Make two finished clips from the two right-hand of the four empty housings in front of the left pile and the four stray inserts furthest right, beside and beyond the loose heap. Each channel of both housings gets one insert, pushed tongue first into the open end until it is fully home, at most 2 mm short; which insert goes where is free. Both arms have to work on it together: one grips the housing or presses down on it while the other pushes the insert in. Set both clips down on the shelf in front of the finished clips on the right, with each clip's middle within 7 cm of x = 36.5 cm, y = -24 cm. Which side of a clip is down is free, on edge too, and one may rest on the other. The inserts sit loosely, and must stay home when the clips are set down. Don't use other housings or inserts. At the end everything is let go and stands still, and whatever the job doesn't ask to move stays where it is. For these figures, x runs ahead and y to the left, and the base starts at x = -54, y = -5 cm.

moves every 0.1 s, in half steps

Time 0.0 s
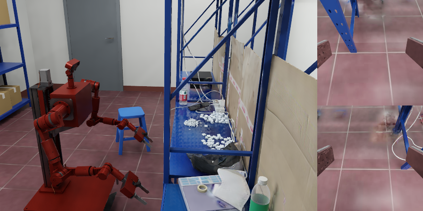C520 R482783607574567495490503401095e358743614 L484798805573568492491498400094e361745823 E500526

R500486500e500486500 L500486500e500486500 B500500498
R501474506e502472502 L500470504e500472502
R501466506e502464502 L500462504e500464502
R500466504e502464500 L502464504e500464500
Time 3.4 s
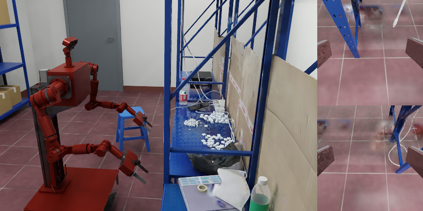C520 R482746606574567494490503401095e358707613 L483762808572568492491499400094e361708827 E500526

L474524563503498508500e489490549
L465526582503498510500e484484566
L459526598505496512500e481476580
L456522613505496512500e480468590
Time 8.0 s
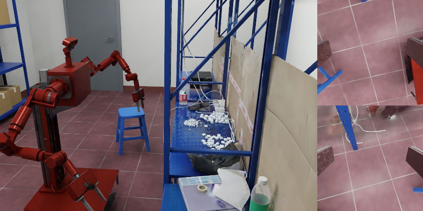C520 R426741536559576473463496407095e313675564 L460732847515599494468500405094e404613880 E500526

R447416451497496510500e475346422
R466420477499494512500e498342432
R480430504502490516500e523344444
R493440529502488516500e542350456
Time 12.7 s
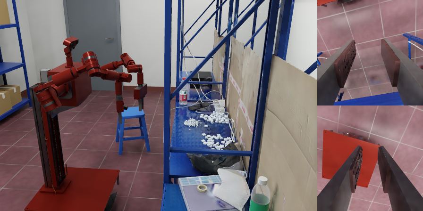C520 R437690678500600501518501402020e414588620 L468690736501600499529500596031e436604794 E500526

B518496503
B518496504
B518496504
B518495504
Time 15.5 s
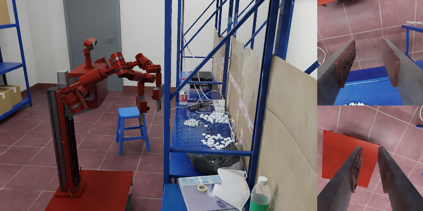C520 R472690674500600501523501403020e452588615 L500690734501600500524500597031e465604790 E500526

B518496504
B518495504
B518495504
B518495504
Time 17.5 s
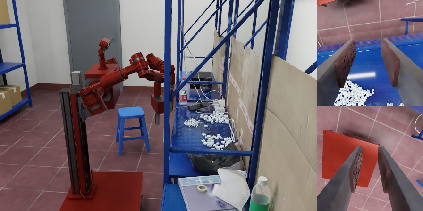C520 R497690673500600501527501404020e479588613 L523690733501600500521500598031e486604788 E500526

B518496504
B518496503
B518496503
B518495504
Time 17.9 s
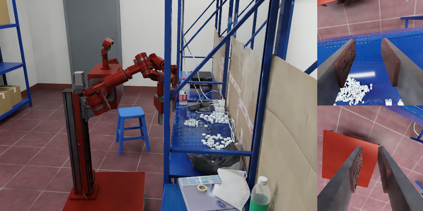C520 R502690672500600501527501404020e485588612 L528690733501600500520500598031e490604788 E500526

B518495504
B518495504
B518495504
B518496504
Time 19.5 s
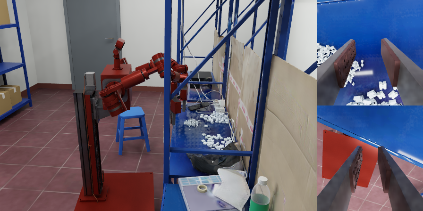C520 R523690672500600501530501405020e507588612 L546690734501600500517500599031e506604787 E500526

B518495504
B518495504
B518496504
B518496504
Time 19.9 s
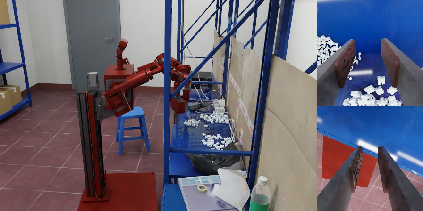C520 R528690672500600501531501405020e513588611 L551690734501600500516500599031e511604787 E500526

B518496503
B518495503
B518495504
B518495504
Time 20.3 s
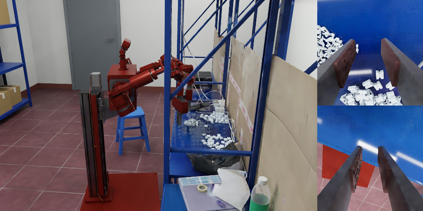C520 R533690672500600501532501405020e518588611 L556690734501600500515500599031e515604787 E500526

B518495504
B518496504
B518496504
B518496504
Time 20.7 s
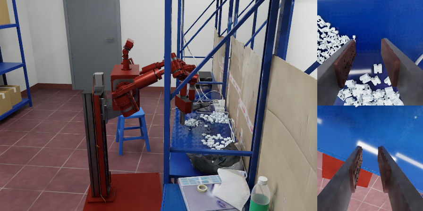C520 R538690672500600501533501405020e524588611 L560690734501600500514500599031e519604787 E500526

B518495504
B518495504
B518495504
B518495504
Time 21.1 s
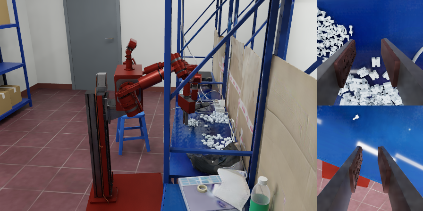C520 R543690672500600501533501406020e529588611 L565690735501600500514500599031e523604787 E500526

B518495504
B518495504
B518496504
B518496504
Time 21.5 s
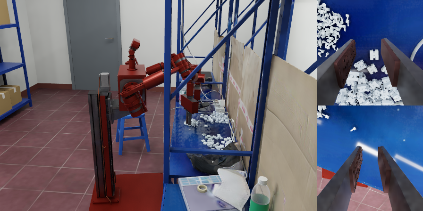C520 R547690672500600501534501406020e534588611 L569690735501600500513500599031e527604787 E500526

B518496504
B518496504
B518495504
B518495503
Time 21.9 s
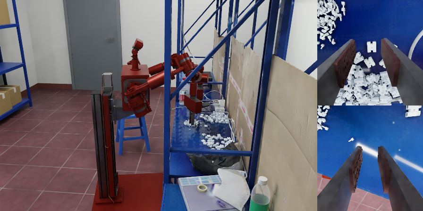C520 R552690673500600501535501406020e540588612 L573690735501600500512500599031e531604787 E500526

B518495503
B518495504
B518496504
B518496504
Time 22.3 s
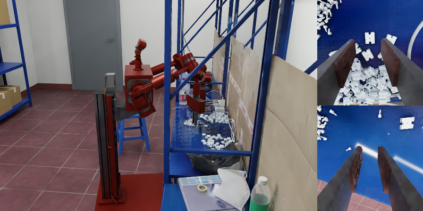C520 R558690673500600501535501406020e546588612 L578690736501600500511500599031e536604787 E500526

B518496504
B518496504
B513496503
B508497502
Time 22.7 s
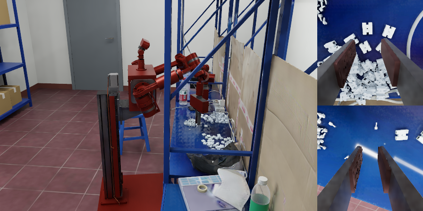C520 R562690673500600501536501407020e551588612 L582690736501600500511500599031e539604787 E500526

hold
hold
hold
hold
R520542498502506500492 L480536498500500502492
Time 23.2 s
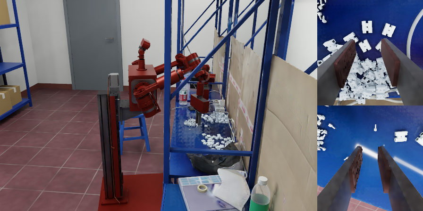C520 R564692673499600501536501407018e552589612 L582691736501600500511500599029e540605787 E500526

R539584496502514500492 L462572498500500502492
R524556496500510500500 L474548501
R504514500 L494510501
hold
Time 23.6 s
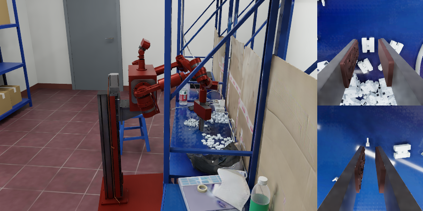C520 R568701672500600501531501405013e555595613 L578699736499600500510500599024e541607789 E500526

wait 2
R500502502 L502504498
R497506506 L504510498
R497512506 L502516498
R500514502 L500522498
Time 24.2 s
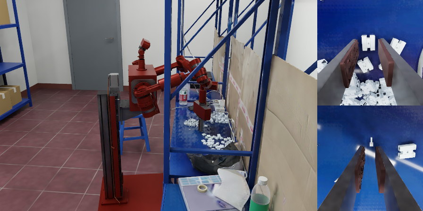C520 R567702673499600501531501405013e555596614 L579701736500600499510501599024e541608789 E500526

R500514500 L500520500
R500512500 L500516500
R500506500 L500508500
hold
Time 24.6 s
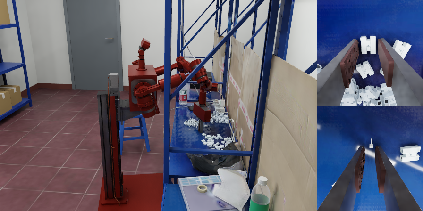C520 R567704673499600501531501405013e555597614 L579704736500600499510501599024e541610789 E500526

hold
hold
R500500500500500500488 L500502500
R500498500500500500488
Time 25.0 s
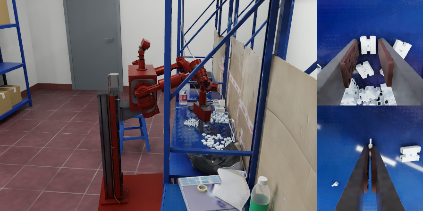C520 R567704673499600501531501405002e555597614 L579704736500600499510501599024e541610789 E500526

L500502500500498500486
L500500500500498500486
L500500500500500500493
L500500500500500500494
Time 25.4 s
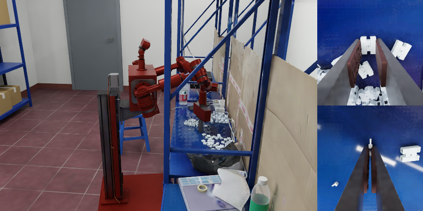C520 R567704673499600501531501405002e555597614 L579704736500600499509501600016e541610789 E500526

L500500500500500500494
R498490500 L500490500
R498480500 L500480500
R496474480500476500499 L497474494500480502490
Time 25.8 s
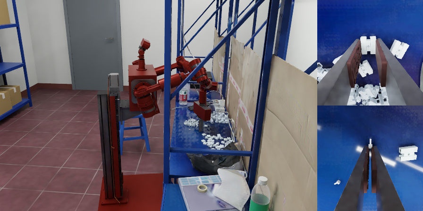C520 R567702673500600501534501406003e555596612 L579702736499600500506500600016e541609789 E500526

R490472459500454500499 L495468489500462500490
R483482430500428500499 L490476481500436500490
R479492409500406500499 L487484475500412500490
R478496403500402500499 L487488472500406500490
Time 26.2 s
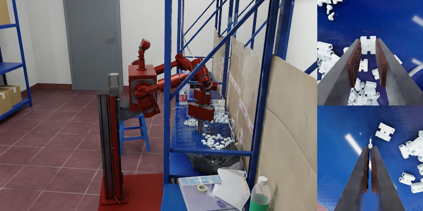C520 R563699657499600501581501442003e555593598 L576698732499600499453500588016e539604785 E500526

R478498405500402500499 L487488472500406500490
R483506430502422500499 L487490471500404500490
R488512457502446500499 L487488471500404500490
R495514487500472498499 L486490462494416501490e493490485
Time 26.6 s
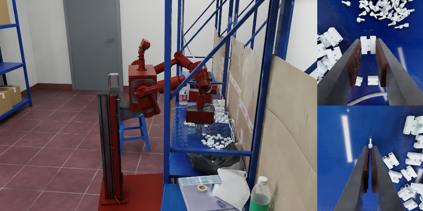C520 R560700644499600500599501488003e553594584 L573696726499600499409500542016e537599779 E500526

R499514506500494500499 L485492452488430503490e498496496
R499508506 L481494426469460507490
L480496403453484507490
L481498394447494507490
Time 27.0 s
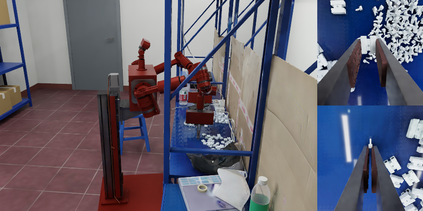C520 R560702645499600501600501491003e554595585 L570694708498596472400501509016e538602783 E500526

L479500387445498507490
L478506379447500505490
L477510373451500505490
L473514369453500505490
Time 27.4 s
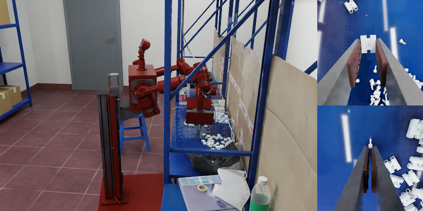C520 R560702645499600501600501491003e554595585 L565696682495579438400500509016e542615787 E500526

L473516367455500506490
L475518389465500505490
L479520409474500503490e493590465
L488522438486500503490e491566469
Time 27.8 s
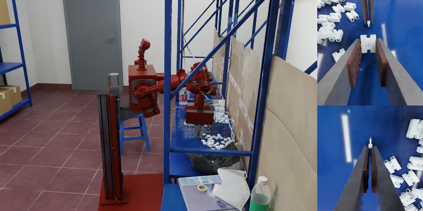C520 R560702645499600501600501491003e554595585 L562699661494563422400500509016e542633781 E500526

L492524463
L496516478
L497510486
L499504494
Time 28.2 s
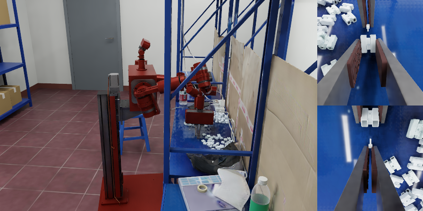C520 R560702645499600501600501491003e554595585 L561702655493561421400500509016e541638776 E500526

hold
L500500500500500500514
L500500500500500500511
hold
